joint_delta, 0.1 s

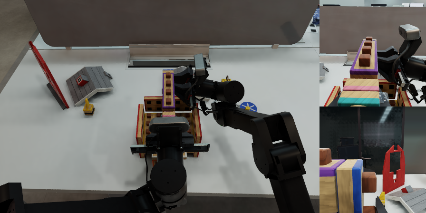R joints 15 151 109 87 -68 44, 508 6 210, 0 96 27, 100 0 -2, 27. L joints -62 102 54 53 -63 5, 340 0 240, 100 2 3, 2 -100 1, 31. Camera -1 -1 701, 64 4 -77, 2 -100 -3

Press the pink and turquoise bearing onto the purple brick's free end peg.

R499504511505488505473 L503495499491503498469
